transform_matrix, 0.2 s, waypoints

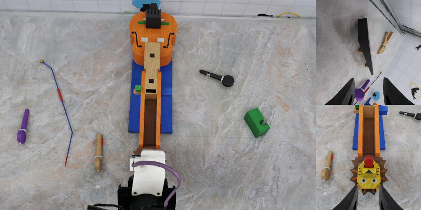R 195 14 172, 78 -1 -62, -1 -100 0, 24. L 202 471 66, 82 15 -55, 46 40 80, 31. Camera 1 8 841, 47 -2 -88, 1 -100 2
right matrix: 0.622 -0.012 0.783 0.195 -0.005 -1.000 -0.012 0.014 0.783 0.003 -0.622 0.172; gripper: 0.024
left matrix: -0.342 0.457 0.821 0.202 0.904 0.398 0.154 0.471 -0.257 0.795 -0.549 0.066; gripper: 0.031

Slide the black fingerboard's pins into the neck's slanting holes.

right matrix: 0.625 -0.013 0.781 0.195 -0.007 -1.000 -0.011 0.014 0.781 0.001 -0.625 0.172; gripper: 0.023
left matrix: -0.452 0.391 0.802 0.192 0.841 0.485 0.239 0.489 -0.295 0.782 -0.548 0.056; gripper: 0.032
